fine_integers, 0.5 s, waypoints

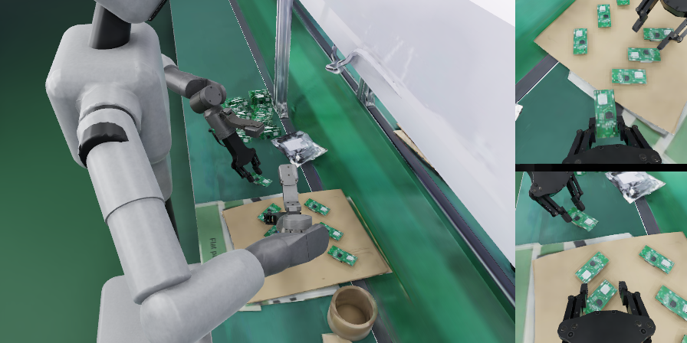R 330 -100 77, 7 78 -62, 100 -10 0, 47. L 295 66 73, 44 -47 -76, -72 -69 1, 31. Camera 131 -784 869, 15 73 -67, 98 -20 0
33016,-9999,7658,-17751,-16074,-8577,4747,29453,6572,7318,25009,-10618,9088,3096

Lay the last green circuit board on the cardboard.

33962,-7002,7836,-15213,-17485,-7707,4794,31239,3621,7900,22340,-14265,8173,1964
